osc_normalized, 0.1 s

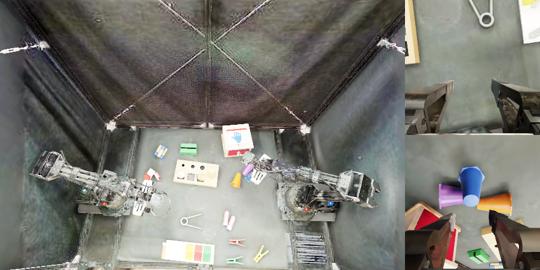R 124 -237 104, 16 29 -94, -87 49 1, 46. L -49 240 150, -6 -33 -94, -98 21 -1, 53. Camera -231 -4 1239, 44 2 -90, 3 -100 -1

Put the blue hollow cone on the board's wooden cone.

[-0.002, -0.005, -0.016, 0.000, 0.000, 0.000, -0.72, 0.000, 0.000, 0.000, 0.000, 0.000, 0.000, -1.00]
